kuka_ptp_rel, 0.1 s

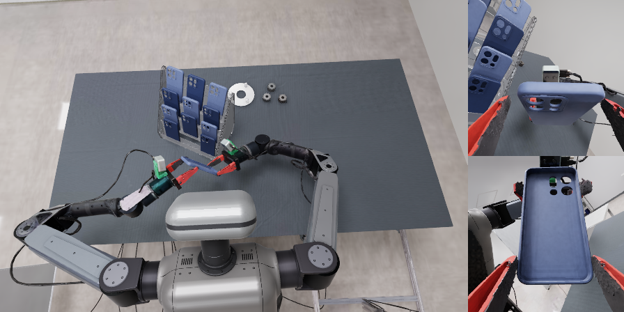R joints 13 153 -93 89 -60 -74, 340 17 228, -45 86 24, 60 49 -63, 71. L joints -15 114 -27 112 34 -124, 343 100 296, 58 -81 -8, -61 -49 62, 92. Camera 79 -44 1141, 32 -2 -95, -8 -100 -1

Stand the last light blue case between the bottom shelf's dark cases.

R: GRIP(58.2)
L: PTP_REL {A1 0.04, A2 -0.07, A3 -0.04, A4 0.11, A5 -0.10, A6 -0.07}
L: GRIP(88.4)
